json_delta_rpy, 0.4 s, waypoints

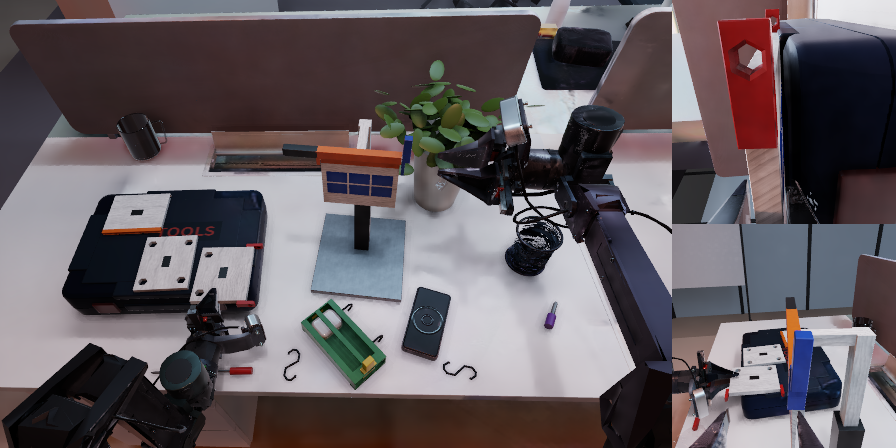R 465 -127 365, 9 100 -1, 100 -9 -2, 30. L 377 267 99, 100 7 -6, -6 -1 -100, 11. Camera 4 -4 815, 61 6 -79, 5 -100 -3

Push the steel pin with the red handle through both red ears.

{"right": {"position": {"x": -30.0, "y": 31.0, "z": -31.3}, "rotation": {"roll": -1.0, "pitch": 0.1, "yaw": 0.2}}, "left": {"position": {"x": 1.1, "y": -20.6, "z": 33.3}, "rotation": {"roll": -6.6, "pitch": 0.5, "yaw": -7.6}, "grip": 0.00}}
